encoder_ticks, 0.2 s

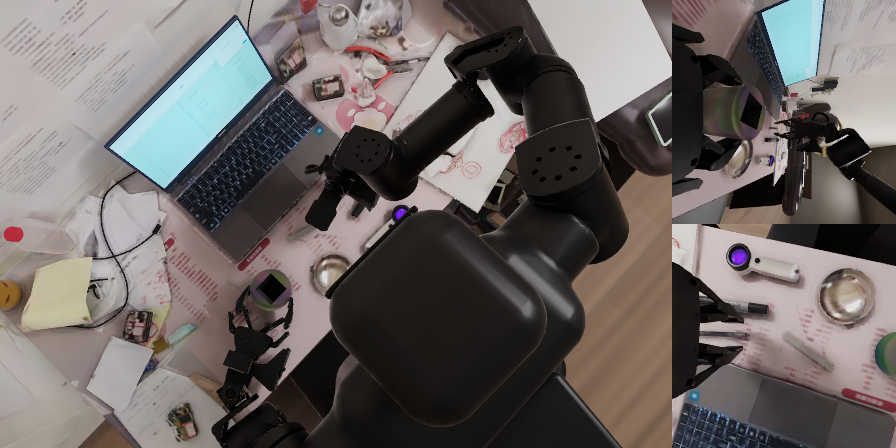R joints -38 -42 93 -117 19 64 56, 279 -140 36, 0 1 -100, 97 25 0, 35. L joints 26 24 -12 -69 14 -44 -55, 235 137 54, 42 -90 -14, -91 -42 0, 83. Camera 142 37 1217, 8 -8 -99, -73 -69 0
1612,1571,3103,715,2270,2773,2683,35,2341,2319,1916,1263,2202,1549,1421,83

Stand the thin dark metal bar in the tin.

1624,1576,3098,735,2265,2760,2670,34,2341,2319,1916,1263,2202,1549,1421,71
